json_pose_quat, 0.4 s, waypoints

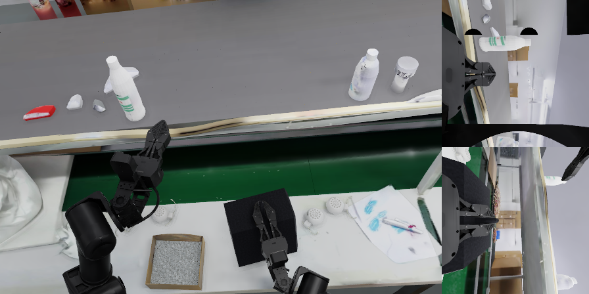R 507 -28 217, 97 21 12, 21 -98 0, 16. L 589 229 587, 97 -24 -5, -24 -97 0, 0. Camera 2 22 1335, 56 6 -83, -3 -100 -9
{"right": {"position": [0.507, -0.028, 0.217], "rotation": [0.080, -0.660, -0.070, -0.744], "gripper": 0.016}, "left": {"position": [0.589, 0.229, 0.587], "rotation": [0.084, 0.718, -0.089, 0.686], "gripper": 0.000}}

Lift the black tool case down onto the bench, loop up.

{"right": {"position": [0.503, -0.026, 0.193], "rotation": [0.081, -0.664, -0.070, -0.740], "gripper": 0.000}, "left": {"rotation": [0.084, 0.718, -0.089, 0.685]}}
